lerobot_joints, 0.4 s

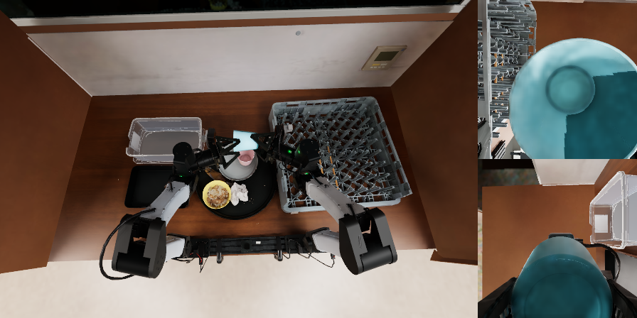R joints 14 83 37 45 -49 90, 345 -31 251, 45 89 -1, -3 0 -100, 63. L joints -12 85 37 44 59 -88, 326 29 241, 32 -95 -3, 5 -2 100, 95. Camera 35 25 895, 36 0 -93, -4 -100 -1
{"right_j1.pos": 13.6, "right_j2.pos": 83.3, "right_j3.pos": 36.7, "right_j4.pos": 44.6, "right_j5.pos": -48.9, "right_j6.pos": 90.2, "right_grip.pos": 66, "left_j1.pos": -11.5, "left_j2.pos": 84.5, "left_j3.pos": 36.5, "left_j4.pos": 43.5, "left_j5.pos": 58.7, "left_j6.pos": -88.2, "left_grip.pos": 99}

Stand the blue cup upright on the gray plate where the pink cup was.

{"right_j1.pos": 13.7, "right_j2.pos": 82.7, "right_j3.pos": 36.5, "right_j4.pos": 43.4, "right_j5.pos": -50.1, "right_j6.pos": 89.5, "right_grip.pos": 24, "left_j1.pos": -11.5, "left_j2.pos": 88.2, "left_j3.pos": 40.7, "left_j4.pos": 45.3, "left_j5.pos": 57.4, "left_j6.pos": -88.8, "left_grip.pos": 100}
